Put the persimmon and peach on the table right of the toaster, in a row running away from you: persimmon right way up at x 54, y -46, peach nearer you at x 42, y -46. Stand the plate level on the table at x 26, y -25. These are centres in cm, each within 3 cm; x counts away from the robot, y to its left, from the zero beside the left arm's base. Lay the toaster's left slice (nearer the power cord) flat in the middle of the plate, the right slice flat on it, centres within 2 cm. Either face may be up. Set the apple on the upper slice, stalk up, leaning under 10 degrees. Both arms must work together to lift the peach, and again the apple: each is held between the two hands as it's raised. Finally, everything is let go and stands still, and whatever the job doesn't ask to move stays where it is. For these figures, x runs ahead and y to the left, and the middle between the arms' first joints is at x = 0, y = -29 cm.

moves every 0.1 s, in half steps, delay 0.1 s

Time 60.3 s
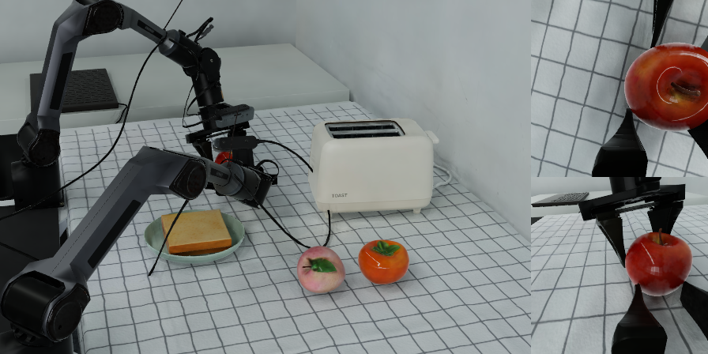C525 R483668619482534592598502518047 L479669636520595475415504447060

R496504501 L501502490
R496502501 L500500492
R496502501 L500498494
R496502501 L500498494
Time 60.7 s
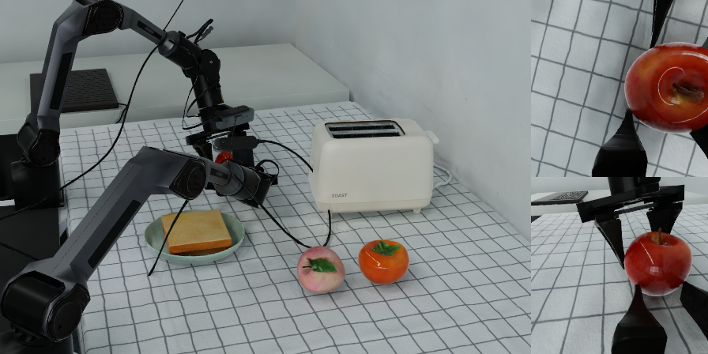C525 R484669619483534592598501518047 L480669636521595475416504446060

R496500501 L499498496
R496500501
R496500501
hold
R495488497 L499486496
R495474495 L498474493
R494452490 L497452489
R493430488 L495436486
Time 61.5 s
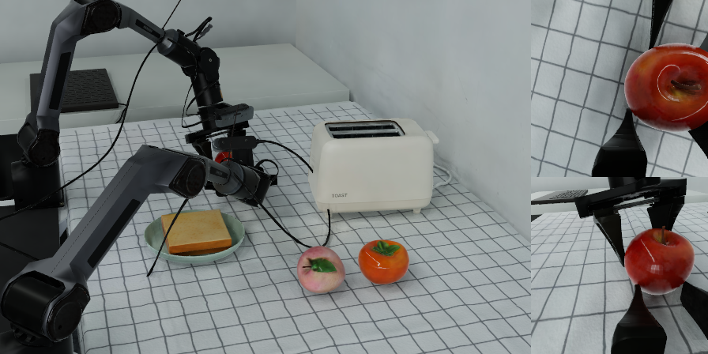C525 R483668619483536592598502518047 L479667635521595475416504446060

R493420486 L497428487
R495418486 L499428487
R498440491 L500452492
R499462496 L501474496
